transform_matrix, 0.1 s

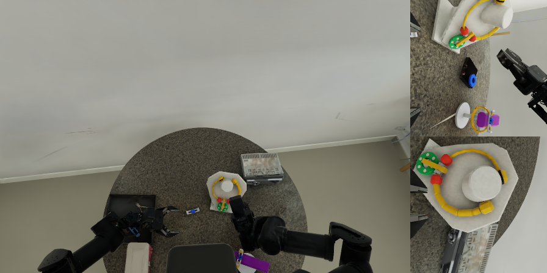R 371 -178 165, 70 -5 -71, 17 -96 23, 27. L 329 86 114, 0 -94 -34, -100 0 0, 87. Camera 48 -6 1388, 48 -3 -88, -4 -100 1
right matrix: 0.693 0.172 0.700 0.371 0.285 -0.957 -0.047 -0.178 0.662 0.233 -0.713 0.165; gripper: 0.027
left matrix: 0.001 -1.000 0.000 0.329 -0.340 -0.001 -0.940 0.086 0.940 0.001 -0.340 0.114; gripper: 0.087

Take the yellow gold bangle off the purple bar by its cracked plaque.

right matrix: 0.695 0.306 0.651 0.363 0.424 -0.905 -0.026 -0.178 0.581 0.294 -0.759 0.170; gripper: 0.028
left matrix: 0.003 -1.000 0.001 0.329 -0.340 -0.001 -0.940 0.086 0.940 0.002 -0.340 0.114
